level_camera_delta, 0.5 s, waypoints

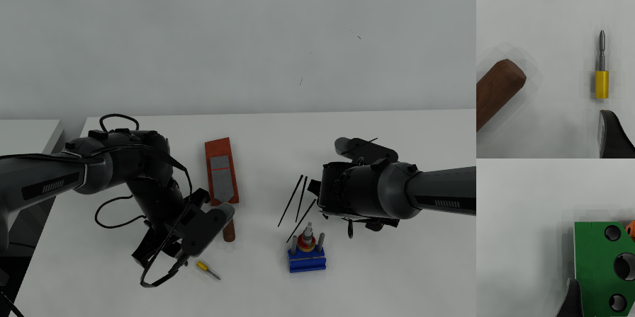R 182 537 368, 32 82 48, 85 -2 -53, 58. L -107 531 280, 14 99 -10, -60 0 -80, 22. Camera 580, -4 74 67, 100 5 0

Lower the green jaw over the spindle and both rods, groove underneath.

R502512517502500502501 L500500500500500500501
